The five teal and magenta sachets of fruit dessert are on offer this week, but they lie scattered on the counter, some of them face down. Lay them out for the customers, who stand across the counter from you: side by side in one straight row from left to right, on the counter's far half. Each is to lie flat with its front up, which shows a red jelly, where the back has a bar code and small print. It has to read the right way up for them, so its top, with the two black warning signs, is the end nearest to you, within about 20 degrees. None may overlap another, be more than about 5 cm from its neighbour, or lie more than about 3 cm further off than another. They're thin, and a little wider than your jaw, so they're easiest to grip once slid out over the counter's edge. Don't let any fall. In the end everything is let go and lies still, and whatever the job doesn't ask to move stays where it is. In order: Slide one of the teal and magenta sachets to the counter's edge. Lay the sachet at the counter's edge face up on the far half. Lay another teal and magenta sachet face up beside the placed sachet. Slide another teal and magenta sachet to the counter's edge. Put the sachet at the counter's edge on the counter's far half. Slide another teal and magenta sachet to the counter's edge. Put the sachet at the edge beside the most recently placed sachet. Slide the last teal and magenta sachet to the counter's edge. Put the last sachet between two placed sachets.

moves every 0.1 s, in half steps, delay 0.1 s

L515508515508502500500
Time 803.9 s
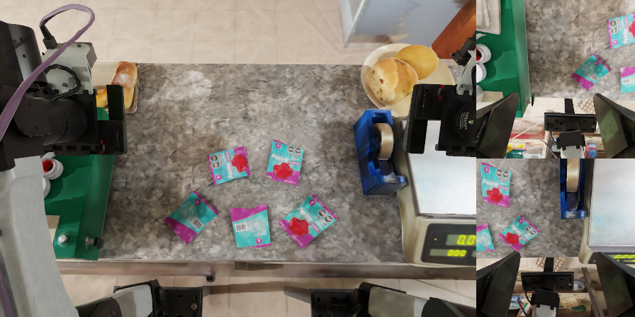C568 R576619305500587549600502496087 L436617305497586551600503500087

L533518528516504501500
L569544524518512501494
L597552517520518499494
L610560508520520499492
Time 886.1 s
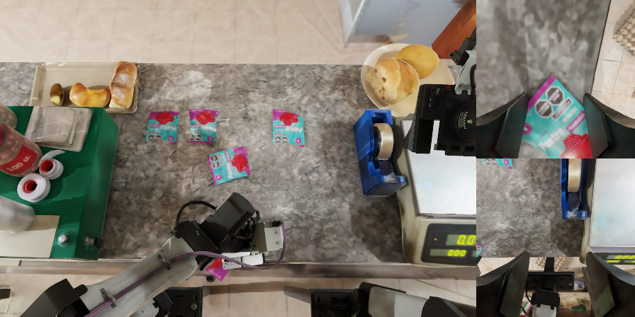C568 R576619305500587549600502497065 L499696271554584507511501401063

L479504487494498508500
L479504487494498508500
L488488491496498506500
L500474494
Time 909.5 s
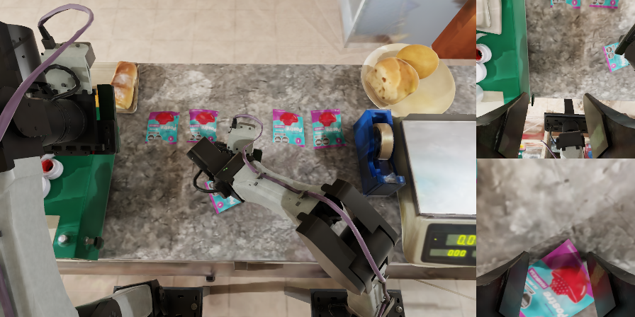C568 R494696316510582557598499483066 L435617305497586551600503501063

R485496407490460503500
R489498397490460503500
R496498388488460501500
R502498384488460501500
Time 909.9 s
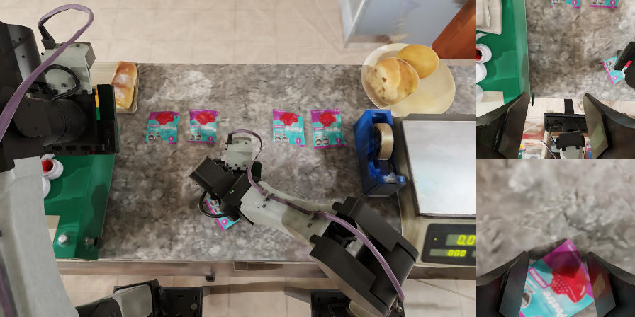C568 R494696304501582558600499498066 L435617305497586551600503501063

R510500382488460499500
R516500383488462499500
R518500395488466497500
R521502405488470497500
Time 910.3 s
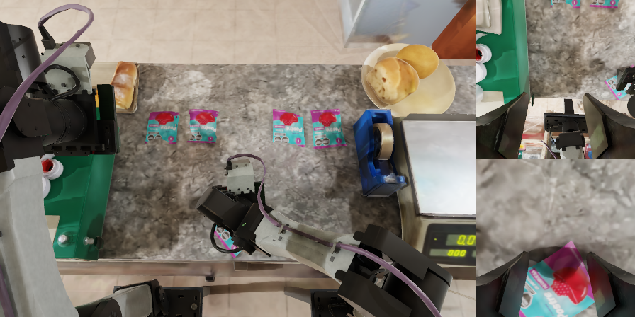C568 R496696290493582556599499514066 L435617305497586551600503501063

R518502423488476497500
R518502435488480497500
R513500447490482497500
R512500455490484497500
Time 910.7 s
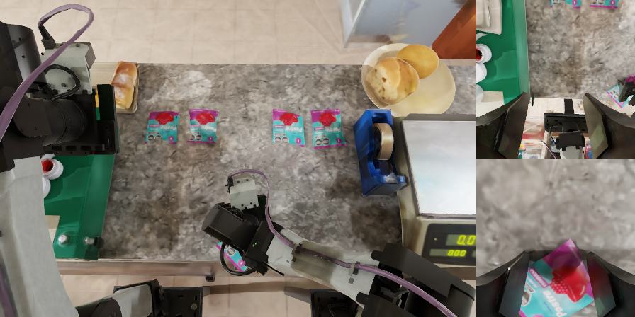C568 R498696283488583555598500522066 L435617305497586551600503501063

R510500460490488497500
R508500466490490497500
R506500468490490497500
R506500468490490497500
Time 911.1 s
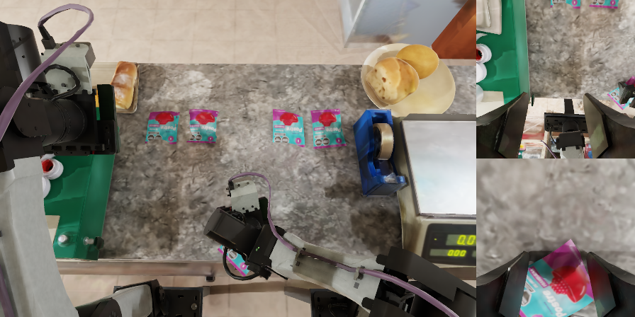C568 R499696282488583554597500523066 L435617305497586551600503501063

R505486476490490497500
R503472486492492498500
R500446498494496498500
R493420510
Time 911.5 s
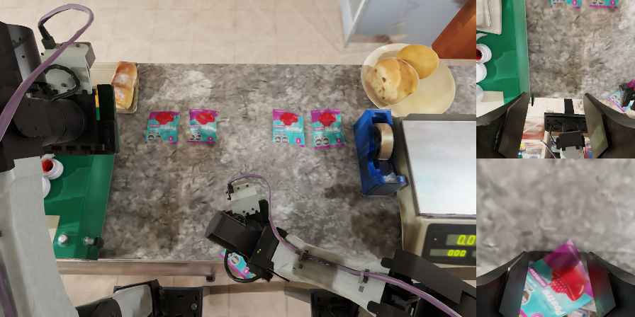C568 R501696278488586549596497528066 L435617305497586551600503501063

R535392520496504500500 L496502498498500502500
R581376526492508498500 L494502496498500504500
R623372529486512493500 L516512495491514516500
R635376521483510489500 L540522492487528525500
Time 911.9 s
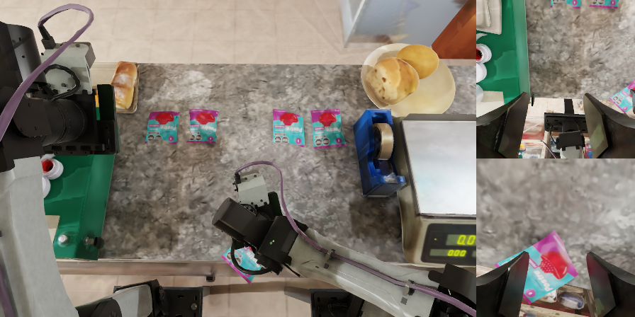C568 R510680282491588547597497524066 L435617305496586551600504501063

R629380513482504491500 L581542484484548537500
R626382509482500495500 L601560475482558545500
R619378514488500501500 L608564464489562550500
R611374522492500506500 L604556462503560548500
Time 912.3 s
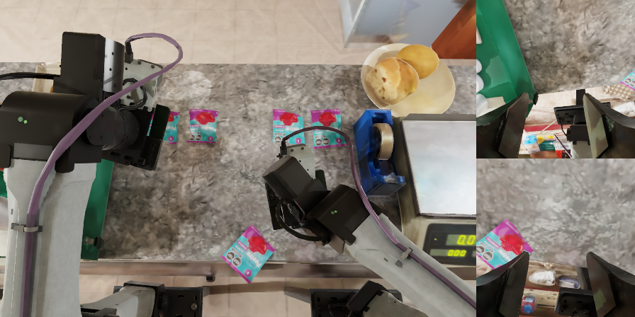C568 R531664287497592539599496516066 L455627301497591541592519465063

R607372528498502508500 L593556455514556545500
R605372530502502508500 L587556453518554541500
R607374530506504508500 L581558448524552537500
R606378532506504508500 L579560448528550536500
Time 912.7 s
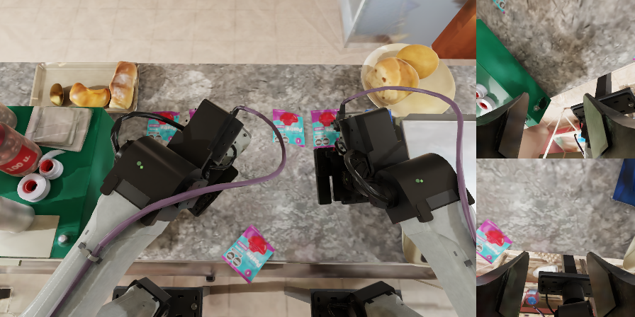C568 R550644294497591541600500508066 L473639289494590543564537433063

R600390535506506504500 L575566442534550530500
R594400537508506504500 L571566440539552526500
R578414532510504503500 L567568438543554518500
R571422530512506501500 L568568436545556512500
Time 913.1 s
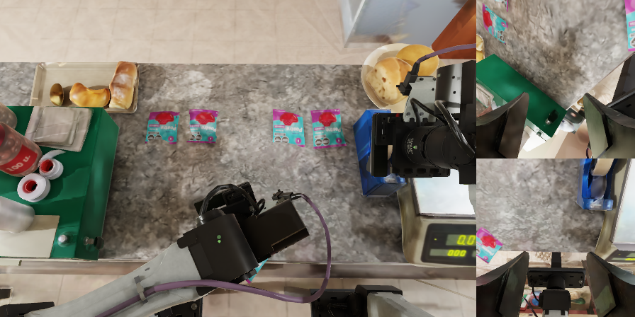C568 R568628301499590544600501499066 L487652275497584554526553419063

R551436525512504501500 L564574431550558507500
R541446524512504501500 L562580427550562503500
R523464517508500500500 L552580429550562499500
R511474513508500502500 L544580434546560496500
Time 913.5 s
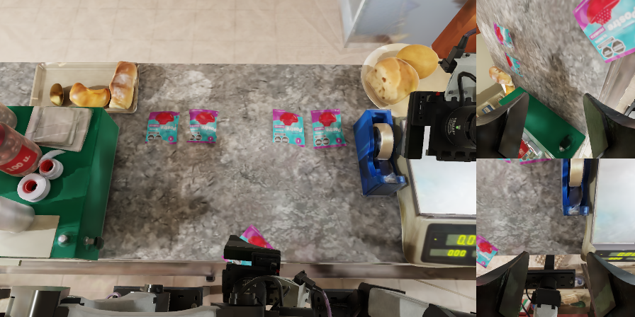C568 R575621304501588547600501496066 L496667259516573567488569428063

R504482508506500502500 L531570448542554494500
R504482508508502502500 L522560459538548494500
R505480510508502500500 L507542478532536498500
R505480512510502501500 L496530494530526504500
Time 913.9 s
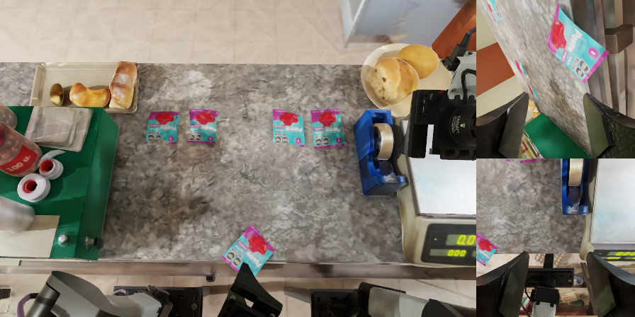C568 R575621304500589546600501497066 L498680250535563570467578446063

R505484510508502500500 L496512506524514501500
R504490506 L495500512518508499500
R502494506 L497492512514504499500
R502496506 L495492514514504499500
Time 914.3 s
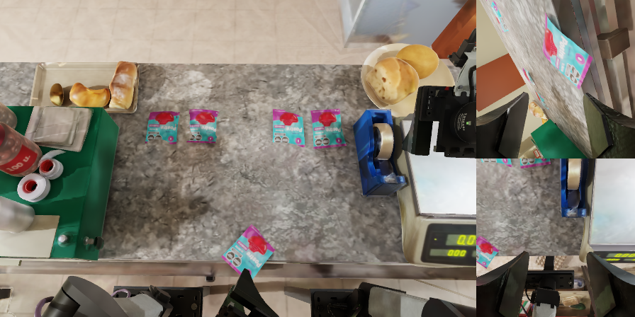C568 R575619305500588548600502497066 L498683249538560570464580451063

R502500504 L495490514514504499500
R502500504 L493492514514504501500
R502500504 L495492512512502501500
R500498504 L498494508508502500500
